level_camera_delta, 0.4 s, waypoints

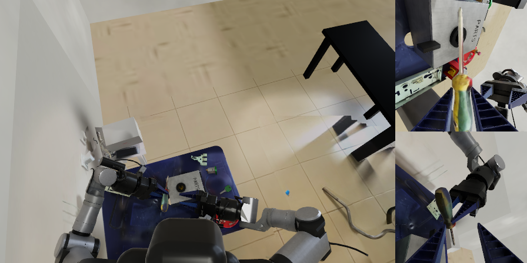R -55 1046 220, -99 3 15, 5 -87 49, 51. L -132 1096 250, 79 61 -7, 59 -72 36, 30. Camera 1272, 1 89 46, 100 -1 0

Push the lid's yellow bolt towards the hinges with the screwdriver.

R490512506502497502501 L513493511499502494470
